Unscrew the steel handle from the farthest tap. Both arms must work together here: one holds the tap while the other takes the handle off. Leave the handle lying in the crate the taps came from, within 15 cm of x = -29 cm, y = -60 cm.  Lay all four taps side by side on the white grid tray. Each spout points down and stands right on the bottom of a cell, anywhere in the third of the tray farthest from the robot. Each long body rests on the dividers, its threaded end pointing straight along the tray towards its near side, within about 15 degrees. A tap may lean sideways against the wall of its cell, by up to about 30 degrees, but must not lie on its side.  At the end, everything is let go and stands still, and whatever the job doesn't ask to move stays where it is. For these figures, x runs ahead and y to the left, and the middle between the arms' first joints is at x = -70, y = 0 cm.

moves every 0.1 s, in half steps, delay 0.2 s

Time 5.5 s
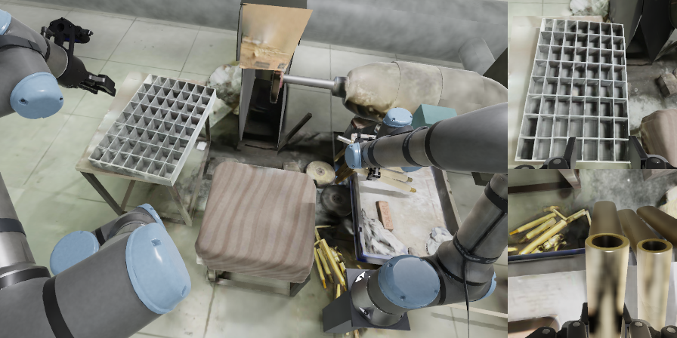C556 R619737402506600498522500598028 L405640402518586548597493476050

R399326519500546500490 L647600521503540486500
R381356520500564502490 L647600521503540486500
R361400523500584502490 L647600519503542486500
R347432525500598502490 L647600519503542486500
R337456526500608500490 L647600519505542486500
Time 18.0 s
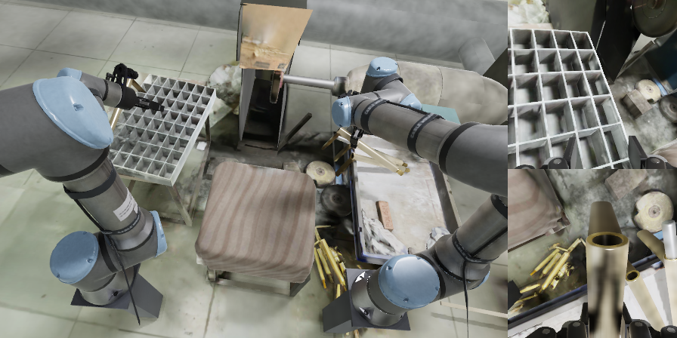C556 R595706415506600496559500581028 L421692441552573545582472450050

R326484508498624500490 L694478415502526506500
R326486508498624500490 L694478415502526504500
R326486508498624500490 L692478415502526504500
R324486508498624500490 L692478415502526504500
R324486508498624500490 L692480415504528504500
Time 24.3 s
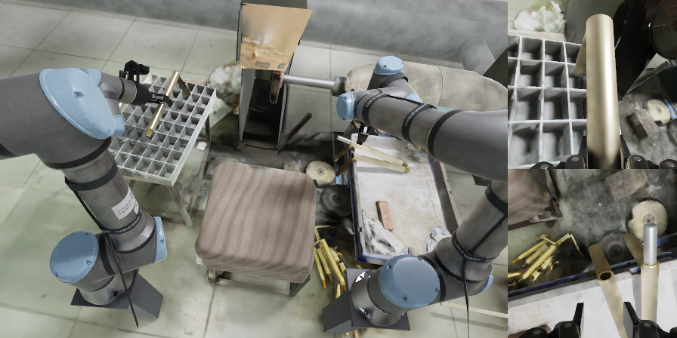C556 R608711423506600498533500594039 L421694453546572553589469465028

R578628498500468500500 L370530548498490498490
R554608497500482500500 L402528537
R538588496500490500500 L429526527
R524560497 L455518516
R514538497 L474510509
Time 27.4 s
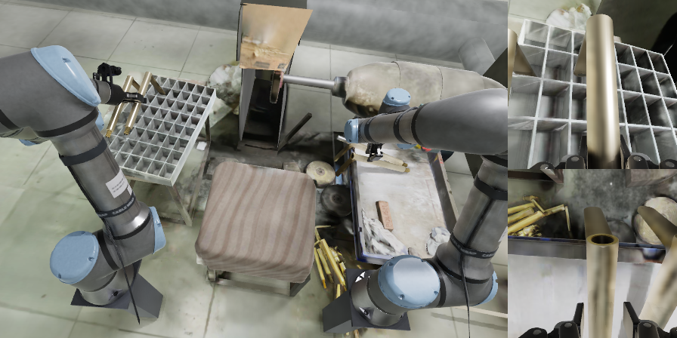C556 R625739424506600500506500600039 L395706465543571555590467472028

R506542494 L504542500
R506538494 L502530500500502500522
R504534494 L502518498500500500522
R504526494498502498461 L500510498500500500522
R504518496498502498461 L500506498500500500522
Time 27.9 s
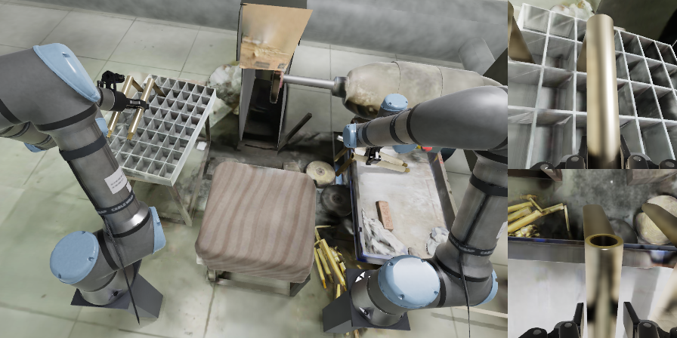C556 R625744424506600500506500600039 L396713465543571555590467472028

R504512496498502498461 L498496496500500500522
R502508496 L496490492498500500507
R502506496500500500472 L489470484
R500506496500500500471 L483450477
R498492496500500500471 L482432465
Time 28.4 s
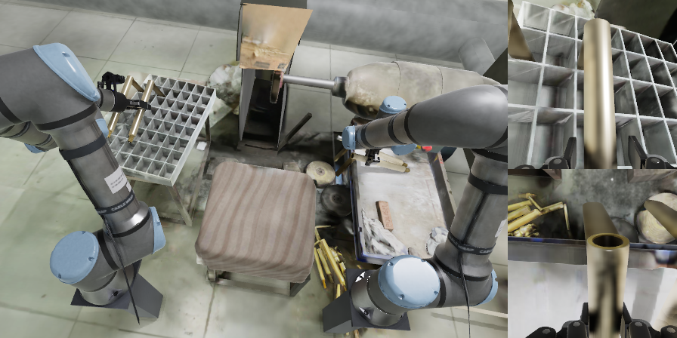C556 R625747424507600500507500600028 L396714465543571555590467472050

R496478494 L486418455500502500500
R486438495 L508420448500506502500
R480400497 L527424445502510502500
R468352500 L565440439502514504500
R458314502500502500490 L597454435502518504500
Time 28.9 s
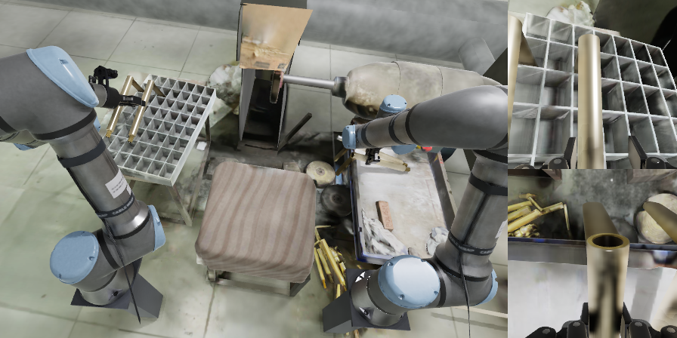C556 R625744424507600500507500600028 L394704460544572555590467471050

R436302499500518500490 L627464430502522504500
R416300498498532500490 L649470425502524504500
R392336493498556500490 L658474422502526506500
R371372492498576500490 L666476420502528506500
R355412489498594500490 L668476420504528506500
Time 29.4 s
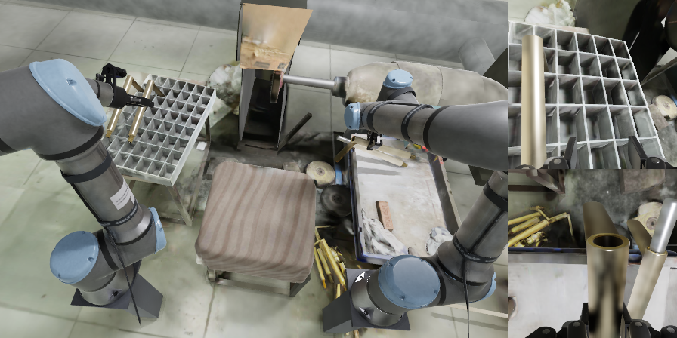C556 R617719424507600499513500599028 L408697450547572551587469462050

R343444487500608498490 L670476418504528506500
R335464488498616498490 L670476418504528506500
R331476488498622498490 L670476418504528506500
R329482488498624498490 L670476418502528506500
R329484488498626498490 L670476418502528506500
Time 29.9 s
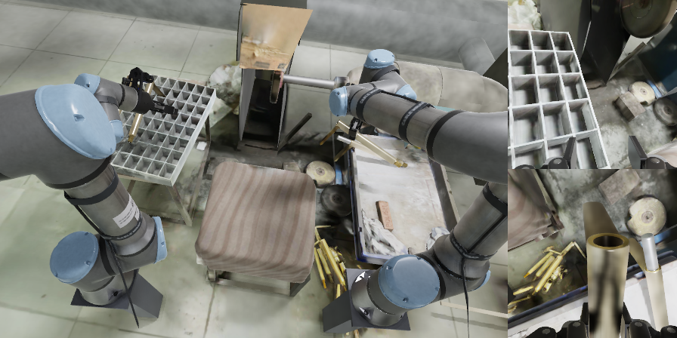C556 R596705423506600496557500582028 L433693439552572545582473449050

R329488486498626498490 L670476418502528506500
R329488486498626498490 L670476418504528506500
R329490486498626498490 L670476418504528506500
R329490488498626498490 L670476418504528506500
R327490488498626498490 L670476420504528506500
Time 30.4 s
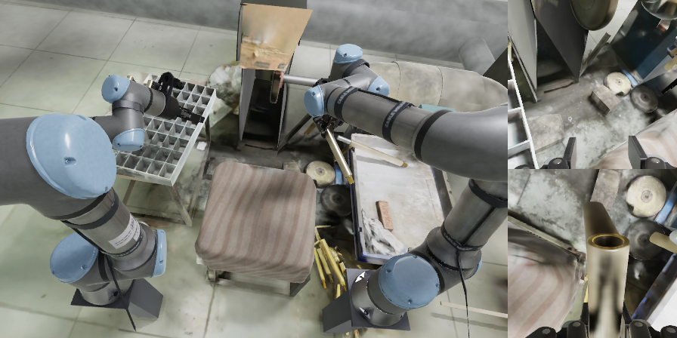C556 R570703422502600492595500530028 L459689427556573539574476438050

R327490488498624498490 L672476422504528506500
R333490488498622500490 L671488428504524506500
R337490488498618500490 L669502434502522506500
R355490491498604500490 L656518449502516504500
R373492492498592500490 L642530459502512504500
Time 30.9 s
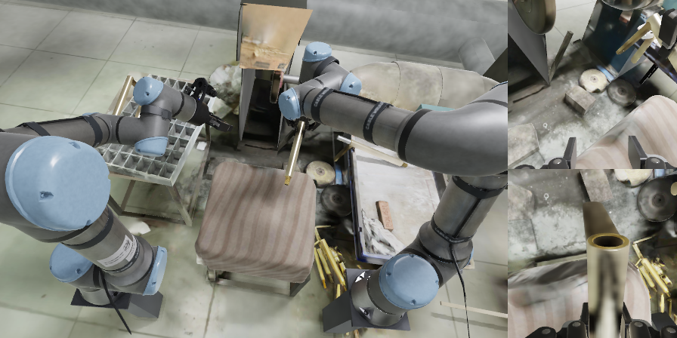C556 R547701420498600492596499472028 L482686416559574532566479428050

R402494493498570500490 L619536472502508502500
R428496495500554500490 L599538481
R454498496500534500490 L573532486
R472500497500520500490 L554526491
R486500499500510500490 L536518494
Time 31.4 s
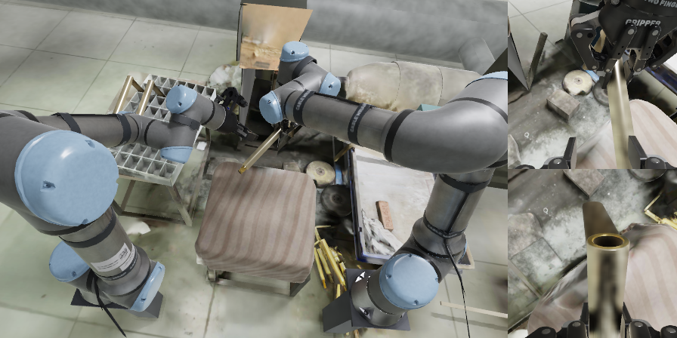C556 R528700419495600493572499431028 L503690410560575529561481423050

R492502498 L520510497
L512506499
L506504500
hold
hold
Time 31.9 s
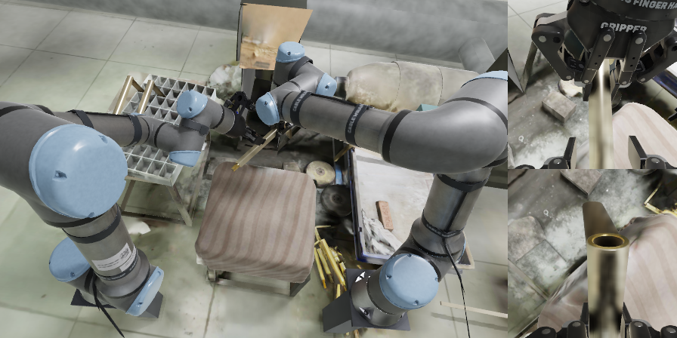C556 R524699419494600494566499425028 L510693409560575529561481423050

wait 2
L508510504
L514520507502498502500
L527542517504498504500
L539558522506498504500
L539560522506498504500
L537556520506498504500
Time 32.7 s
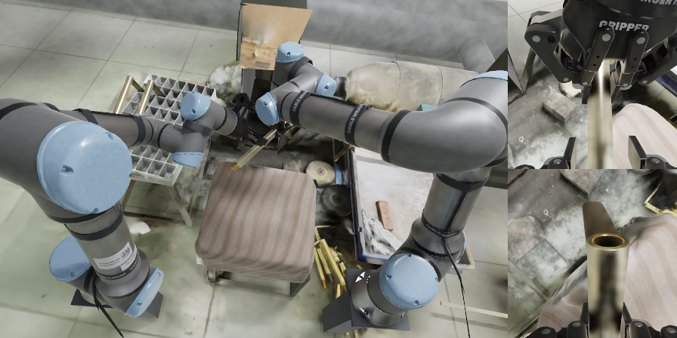C556 R524700419494600494566499425028 L511694409559575529561482423050

L525538515504498504460
L516524509502498502460
L508512506500500502460
L504506502
L502502500500500500460
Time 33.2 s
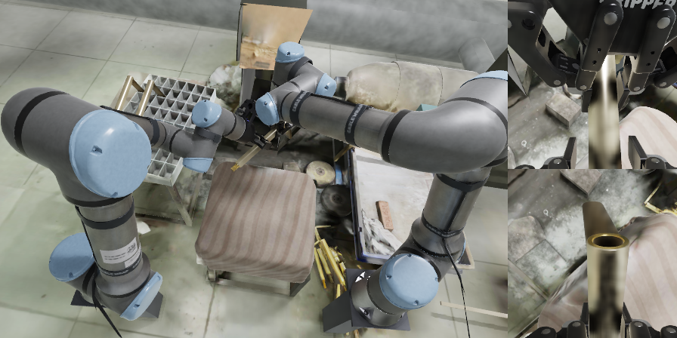C556 R524700419494600494566499425028 L516702412557575532562485423046

L500502500500500500472
R502498500498500500521 L498502500500500500472
R500498500500500500521 L498502500500500500472
R502486500500500500521
R502474502500500500521
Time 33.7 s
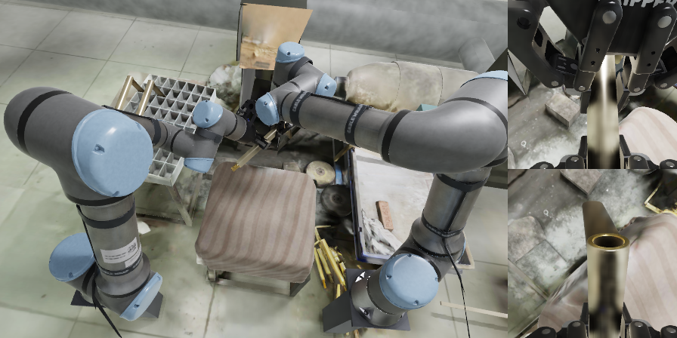C556 R524700419494600494566499425028 L517703413558575532562485423028

R504442506500500500517
R508416510
R525414513502488496494 L492498504500498500490
R541422514502478494494 L484496509
R573454517503458488494 L459494520500492498490
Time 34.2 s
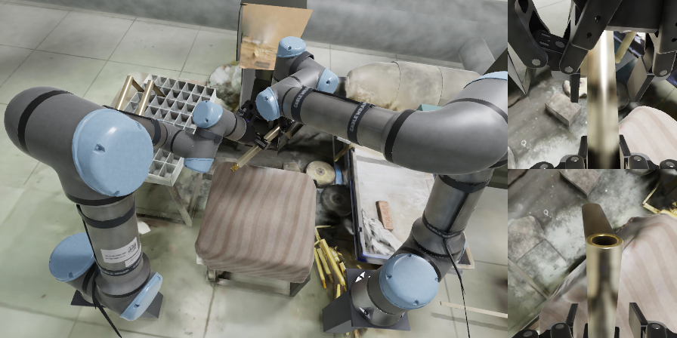C556 R525695419494600493566499425049 L517703413557575532562485423028

R599486519505442484490 L437490531498488496490
R631514524507422478500 L404486547498480494490
R653534527509408474500 L377482560496474492490
R672548528509396470500 L351478571496470490490
R680552529511390469500 L334478578495466488490
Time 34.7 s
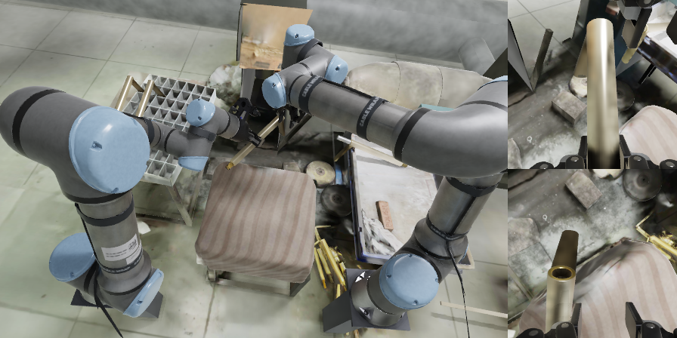C556 R536689422502600495581495442041 L509703416557575534566484426028

R684554531510388467500 L324476583493464488490
R686556531510388467500 L318478583493464488490
R686556531510386467500 L316478585493464488490
R686556531510386467500 L314478585493464488490
R686556531510386465500 L312478585493462488490
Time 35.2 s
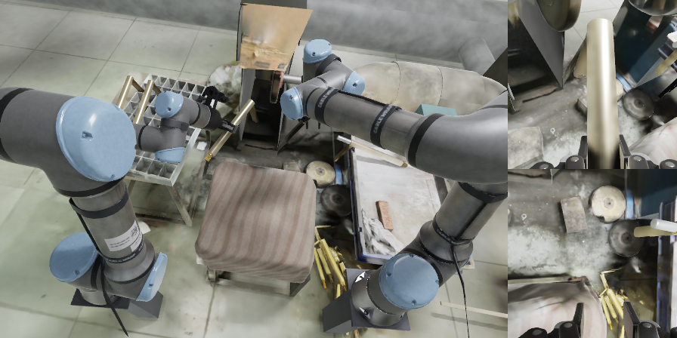C556 R562697426518598506598483493039 L485700428554573541576478439028

R688556531510386465500 L312476585493462488490
R686556531510388465500 L312476585493462488490
R686556531510388465500 L312476585493462488490
R682564529510392467500 L316480585493464488490
R675576526509398470500 L318484585494466490490
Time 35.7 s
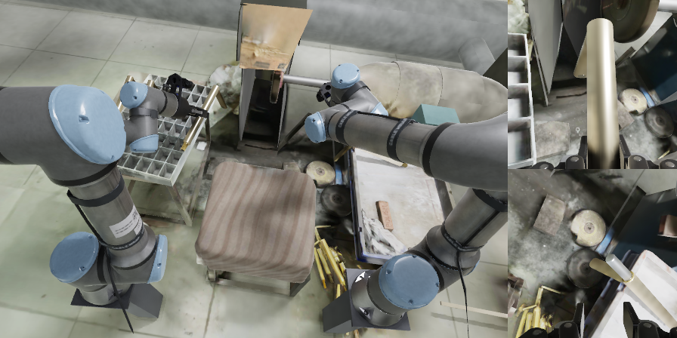C556 R587705431524594523584468543039 L460697440550572548584472454028

R653596519507416474500 L331498576496474492490
R633614514507432480500 L343512570496478492490
R602622507505454486500 L367522556498486494490
R578624502504470490500 L386528545498492496490
R554604499502482494500 L416526534
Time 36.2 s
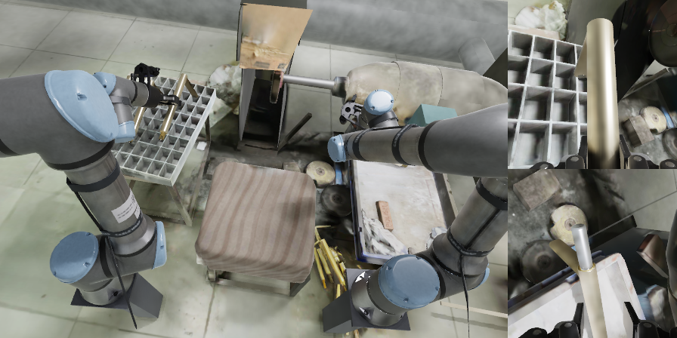C556 R612716435522589539547455576039 L433695452545571554589467470028

R536582498500490496500 L437522525
R522554499 L461514516
R512534499 L476508509
R506518500 L488504507
R504510500 L496502504
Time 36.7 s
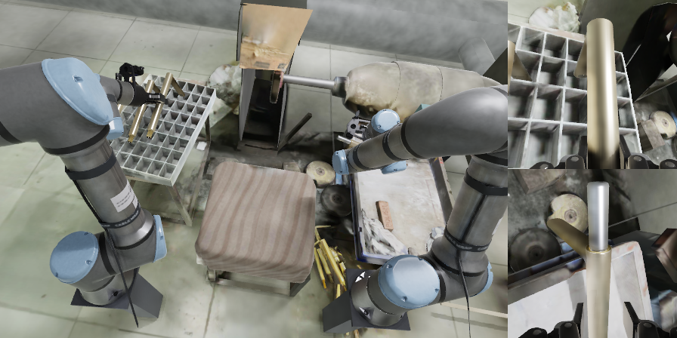C556 R622732435520588543534452581039 L418699458544571555590465473028

R502506498 L498500502
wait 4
R502510504 L506506506
R504518510 L507514512498502500490
R507528516500502498500 L509532514
R509534520 L507548512
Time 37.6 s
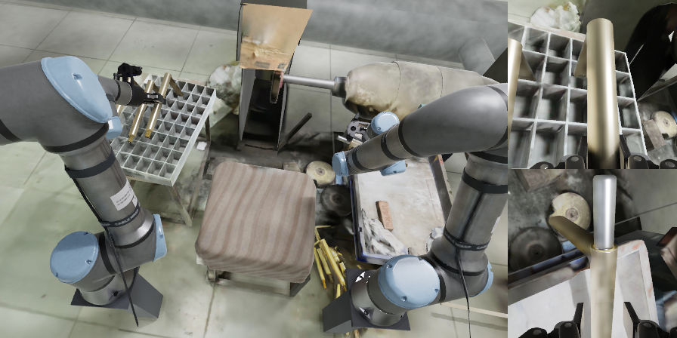C556 R622735435520588543534453581039 L417700458544571555590465473028

R509534522 L504560508
R509534522 L502568506
R509532520 L502564502
R509532520 L502560500
R509530520 L502550498
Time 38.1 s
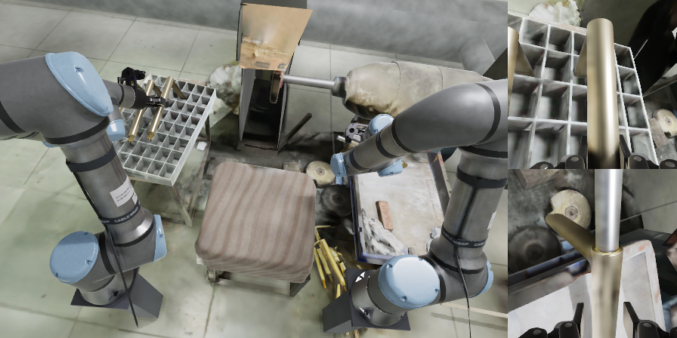C556 R623740437521588543534453581039 L417707460545571554589464473028

R509530520 L502542498
R507528518 L502530498500500500522
R507524516 L502518498500500500522
R505516512500500500461 L502510498500500500522
R502510508500500500461 L502506498500500500522
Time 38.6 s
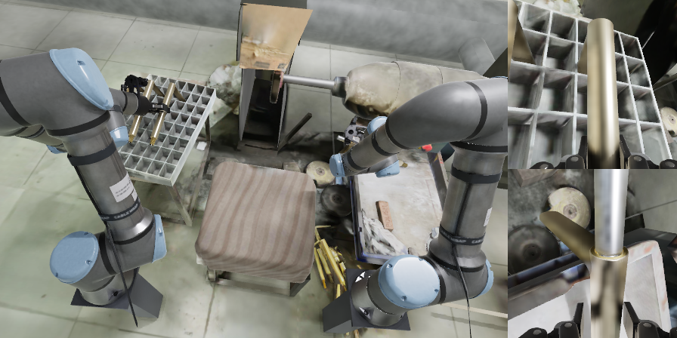C556 R624744440521588543534452581039 L418714460545571554589464473028

R500504506502500500461 L500498496500500500521
R500500504 L498494494498500498507
R498502502500500500471 L491480486
R498500500500500500471 L487466481
R498488500500500506471 L483446473
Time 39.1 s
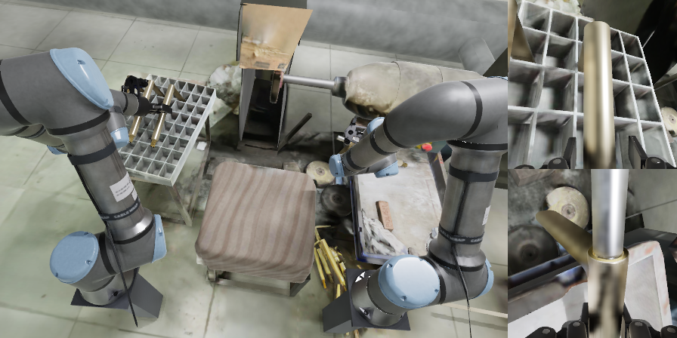C556 R625746441521588543534452581028 L418714460545571554589464473050

R496476500503500512490 L480432465500500500500
R480446503505500524490 L490426458502502502500
R468418506510500534490 L500426454502504504500
R430404505510500536490 L526434451504508506500
R396398505510500534490 L548444448504512508500
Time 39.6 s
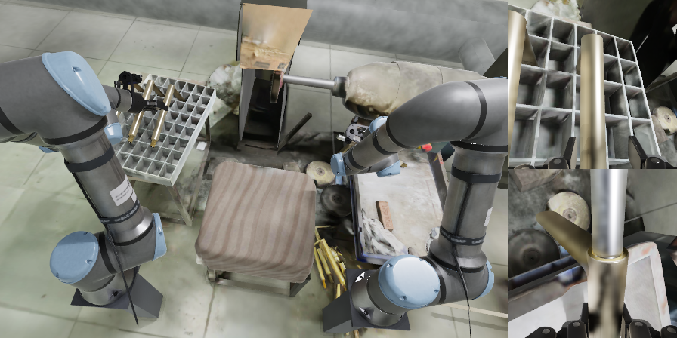C556 R624744441517588544536453580028 L415706456545571554589464473050

R376380496505500520490 L577456442507516512500
R365362488502500508490 L601464439507518514500
R373352478498508494490 L619470434509522516500
R384346469495516486490 L631472432509524516500
R390372467491534488490 L639472431511524518500
